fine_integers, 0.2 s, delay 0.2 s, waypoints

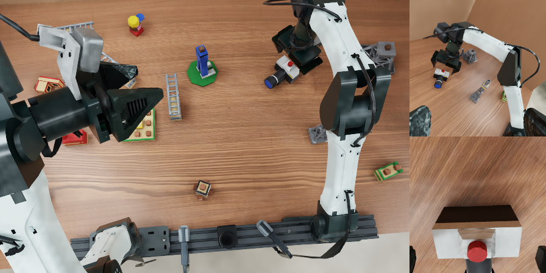R 468 -226 67, 1 0 -100, -85 -53 -1, 93. L 210 128 479, 44 -85 -29, -74 -53 42, 63. Camera -4 50 883, 31 -1 -95, -7 -100 -1
46772,-22576,6651,-27389,15249,-106,9274,21039,12798,47907,19120,-6248,10741,6320

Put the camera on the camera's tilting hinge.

46463,-22393,3865,-27785,14682,70,9272,21149,12839,47715,19171,-6225,10678,6342
